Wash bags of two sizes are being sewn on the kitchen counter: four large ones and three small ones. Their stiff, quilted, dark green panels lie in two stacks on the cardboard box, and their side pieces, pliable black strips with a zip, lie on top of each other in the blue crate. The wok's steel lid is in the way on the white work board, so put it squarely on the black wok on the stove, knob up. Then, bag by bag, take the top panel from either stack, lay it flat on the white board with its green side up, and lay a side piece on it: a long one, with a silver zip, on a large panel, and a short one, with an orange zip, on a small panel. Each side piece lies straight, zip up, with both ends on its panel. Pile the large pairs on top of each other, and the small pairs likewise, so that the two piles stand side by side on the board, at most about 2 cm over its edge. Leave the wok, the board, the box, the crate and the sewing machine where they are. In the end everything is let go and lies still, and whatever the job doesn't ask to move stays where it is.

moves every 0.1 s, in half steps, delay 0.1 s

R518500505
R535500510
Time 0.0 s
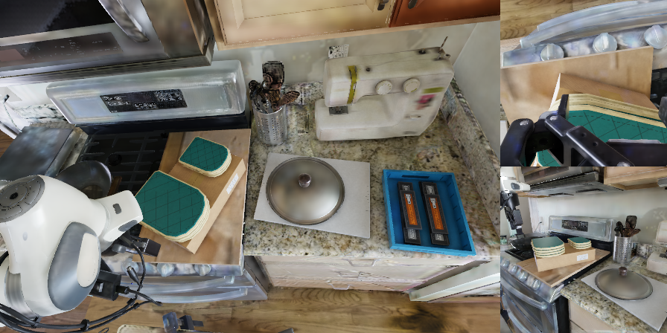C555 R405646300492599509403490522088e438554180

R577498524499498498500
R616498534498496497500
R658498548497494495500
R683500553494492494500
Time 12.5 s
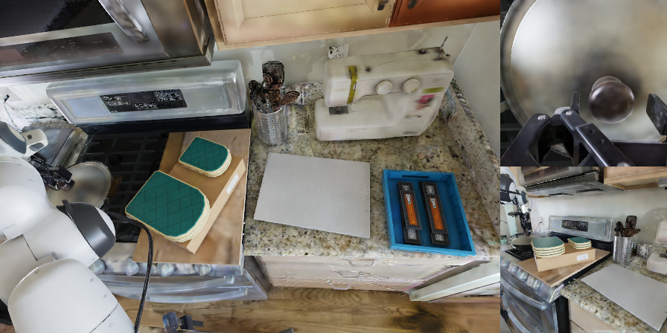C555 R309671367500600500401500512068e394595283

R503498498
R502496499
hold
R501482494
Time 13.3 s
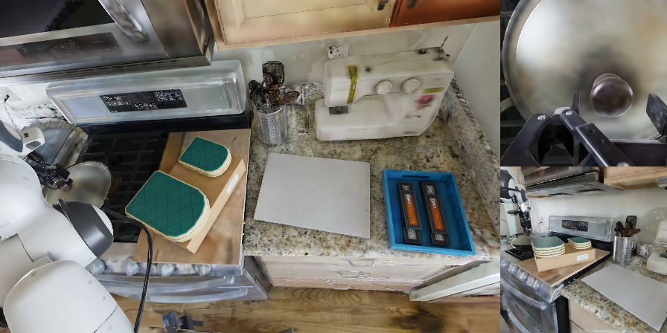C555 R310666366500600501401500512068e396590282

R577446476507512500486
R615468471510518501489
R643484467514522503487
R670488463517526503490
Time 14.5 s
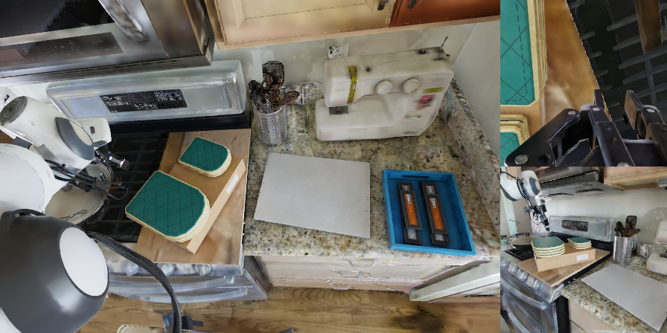C555 R374655371502596527411490545028e427551257

R634506596518516502500
R632508603517516501500
R616508601516512499500
R602510598513510498500
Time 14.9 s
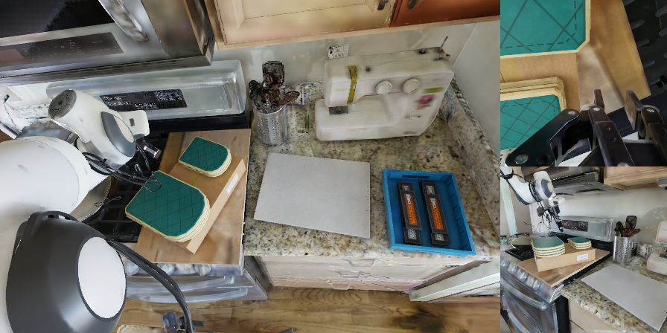C555 R398656382504594535417484554028e432550258

R571510583512506500500
R548508574509502499500
R519502559506498498500
R501500549505494497500
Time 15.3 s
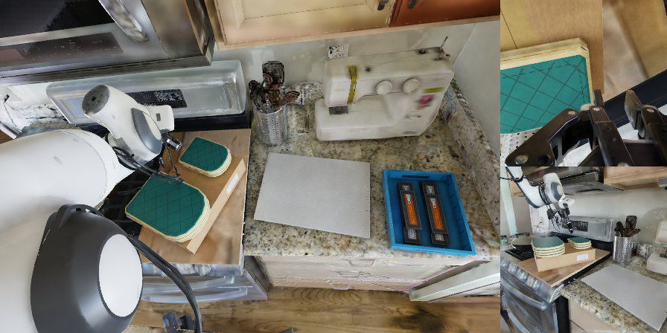C555 R411658389506592539421480558028e434551261

R491498542502494496500
R490498540502494496500
R489498538502494496500
R491498537502494496500
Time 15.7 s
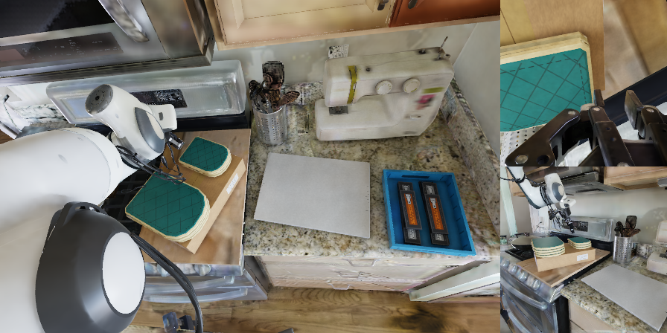C555 R412658391506592539421480559028e434552262

R491498534502494496500
R491494527
R493492519
R497490509
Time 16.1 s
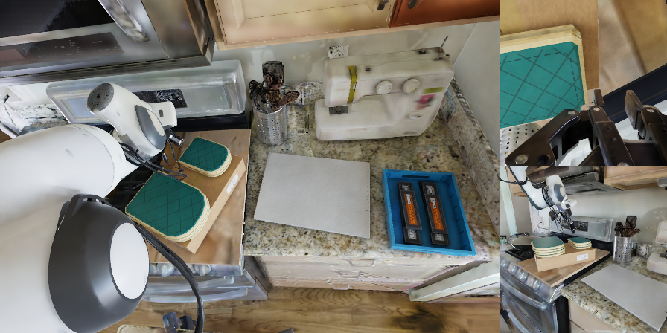C555 R411659394506591540420480556028e434553265

R501492502
R504494495
R505498492
R505498492
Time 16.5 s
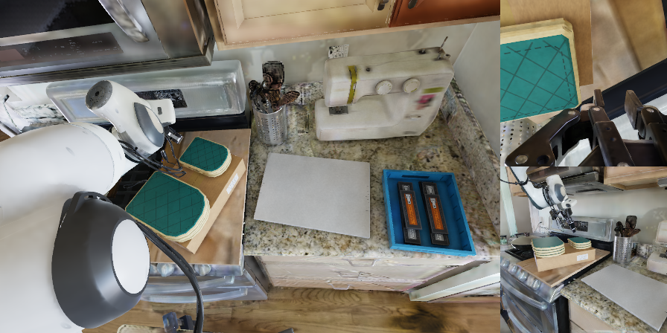C555 R410658396506591541419480556028e434554265

R503498493
R503498493
R501498494
R501496494
R501496494
R501498494
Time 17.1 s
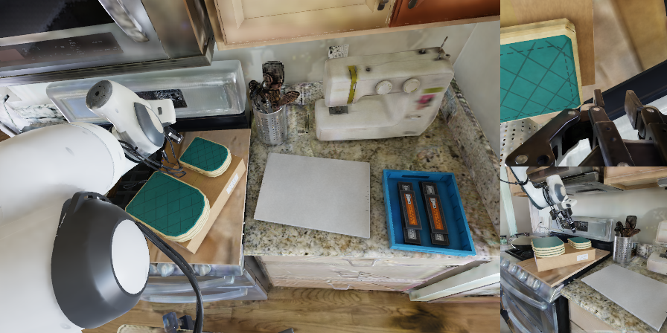C555 R411658396506591540419481556028e434554265

R501500494
R499502496
R499502496
R499502496
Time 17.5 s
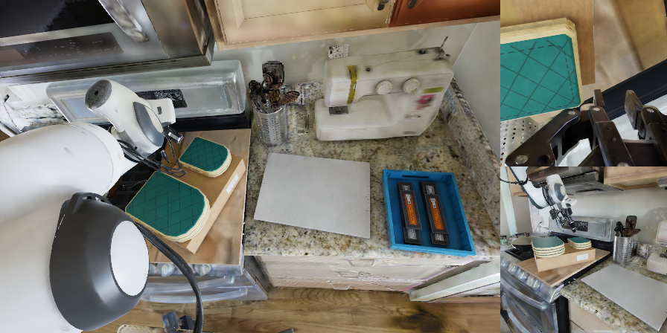C555 R411658396506591540419481556028e434554265

hold
hold
hold
hold
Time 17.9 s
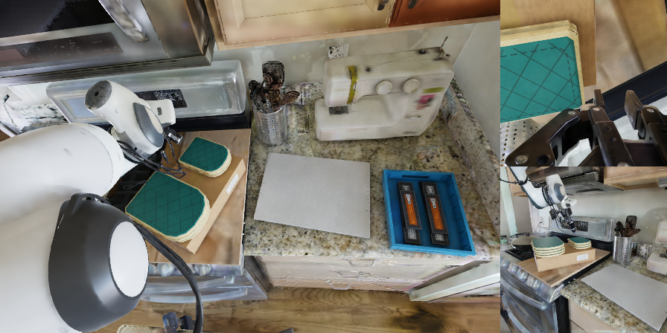C555 R411658395506591540419481556028e434554265

hold
R495512503497498502500
R492524505494498506500
R487540506493496507500
R485552510491496508500
R486554512493498507500
R485550514495498508500
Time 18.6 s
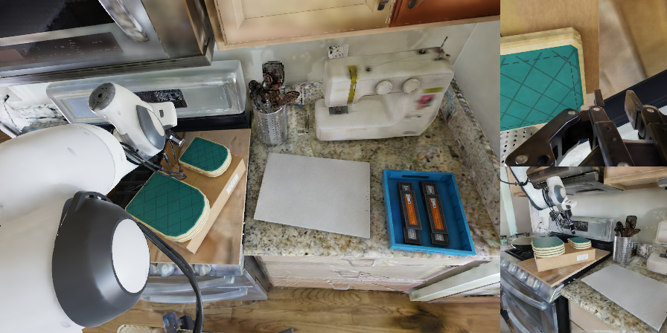C555 R411662394506592538419482556028e433554266

R498534508498498508500
R511520502500498507500
R529510493500498507500
R540506484500500507500
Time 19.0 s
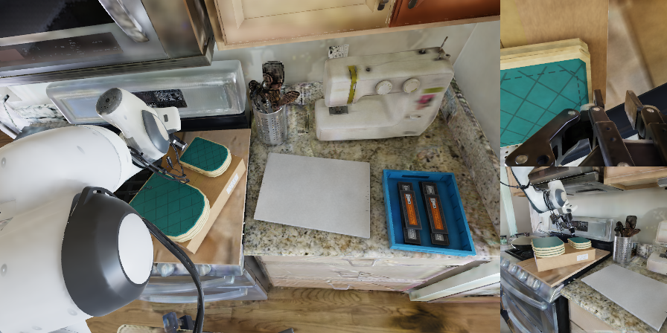C555 R412666393505593536419483556028e434555268

R541504475500500507500
R541504471500500507500
R525488476502498506500
R509472485502498506500
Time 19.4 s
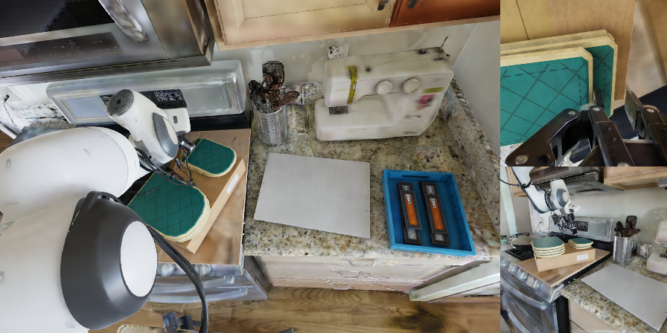C555 R418666391505593536419483556028e436554266

R511450483501496516500
R520434480501494523500
R547446467500488536500
R554464465500488533500
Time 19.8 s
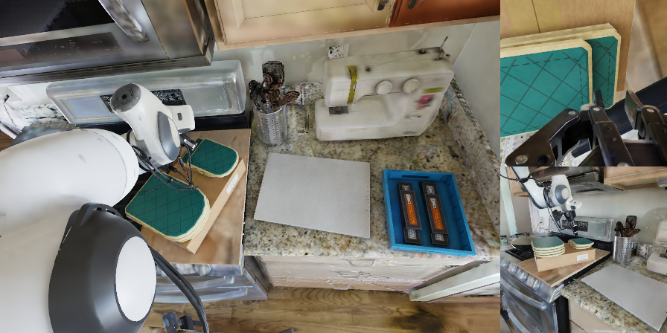C555 R421660389498593537419477555028e438551261

R569482455499486539500
R551494462501488531500
R563494454501486542500
R576492448502482551500
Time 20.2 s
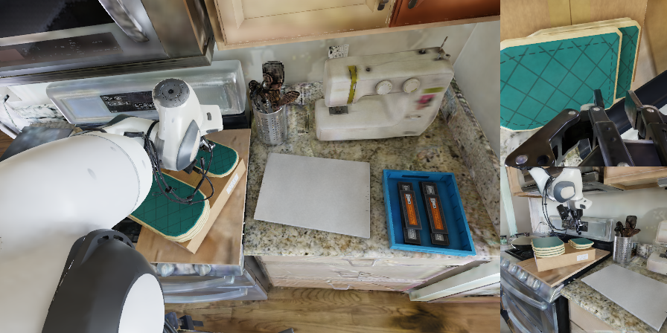C555 R431657383480591536422463550028e443548255

R592488443505480563500
R604484444509480566500
R596490454518482567500
R582498465525486567500
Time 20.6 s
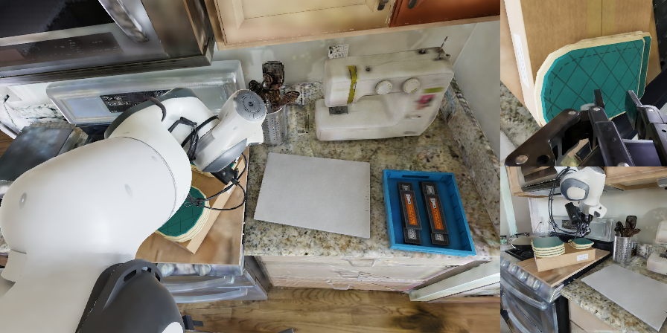C555 R445657373451581532432441544028e449547252

R563512483533492565506
R553528494537496564506
R544538502540500562508
R542544506542502561500
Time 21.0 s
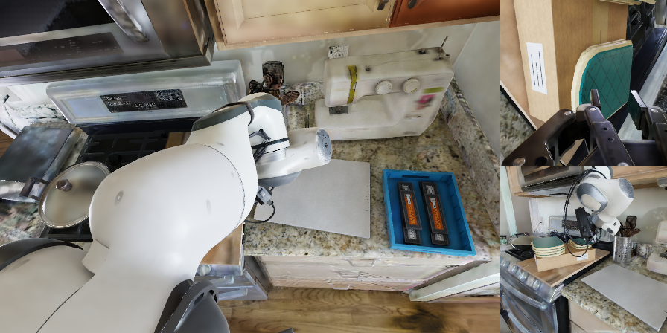C555 R455658365427556538453417531034e458550254

R541542512542504556507
R540540517538504551500
R526536529528504536500
R515534538521504525500
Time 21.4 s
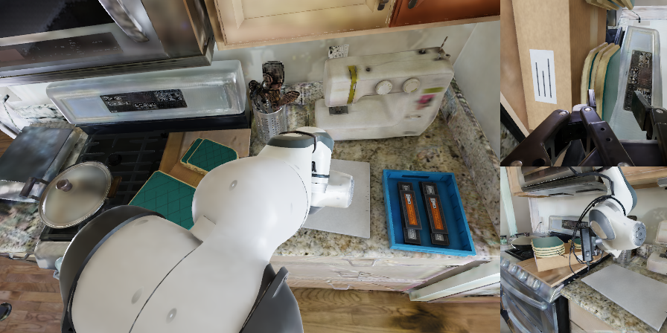C555 R458664362415528545476404516041e471557261

R507520541514504515500
R505506537511504510500
R507496533507504507500
R510492529506506506500
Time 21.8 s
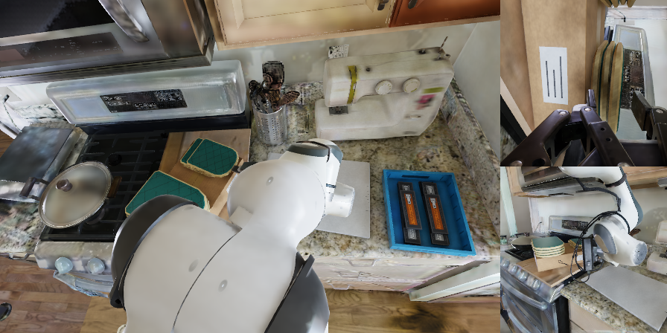C555 R458669363414521546483402511041e476563265

R510494527506506506500
R510496527506506506500
R509498521505504504500
R507502514
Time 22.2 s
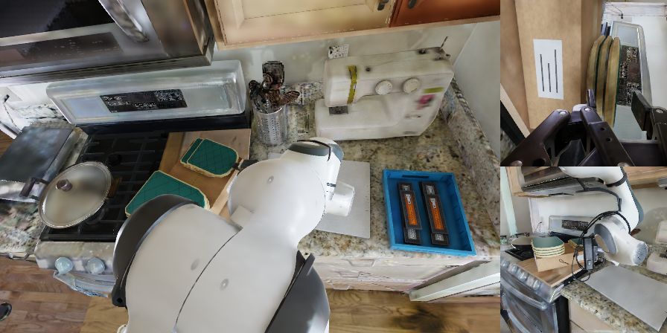C555 R459668365414519548484402510041e477563266

R507502507
R506500501
hold
hold
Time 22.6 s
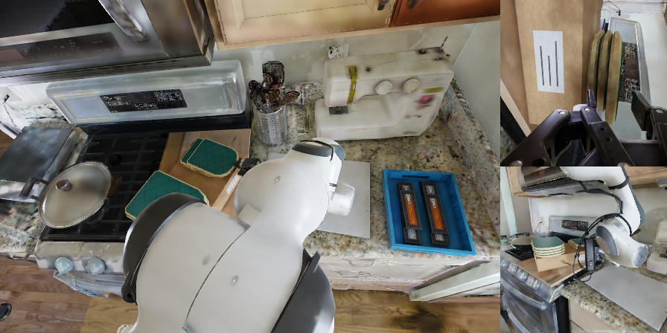C555 R460668367414517549485401509041e478565267

hold
R496498498
hold
hold
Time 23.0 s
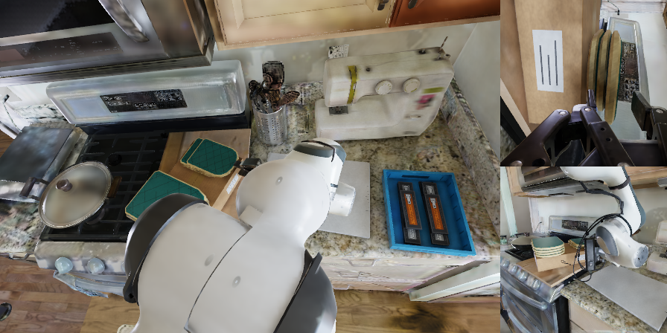C555 R460668367414517549485401508041e478565267

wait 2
R491500504
R479500509499502498500
R468500516499504498500
R461502521499506498500
R458508520498506497500
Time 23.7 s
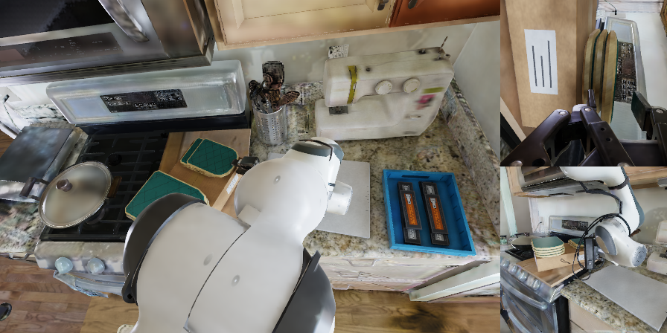C555 R458667368414515549487401508041e478565267

R460510516497506495500
R472498509497506495489
R484486501497504495489
R495476496496504493482
